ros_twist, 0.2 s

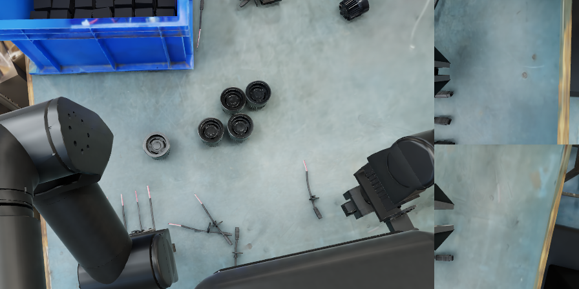R 189 -258 61, -9 0 -100, -22 98 2, 19. L 187 174 40, 10 0 -99, -2 100 0, 9. Camera 164 47 955, 24 -5 -97, -19 -98 0

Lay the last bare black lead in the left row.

right_twist: {linear: {x: 0.026, y: 0.143, z: -0.005}, angular: {x: -0.03, y: -0.05, z: 0.11}}
right_gripper: {position: 0.020}
left_twist: {linear: {x: 0.002, y: -0.005, z: -0.069}, angular: {x: -0.02, y: -0.02, z: 0.03}}
left_gripper: {position: 0.000}
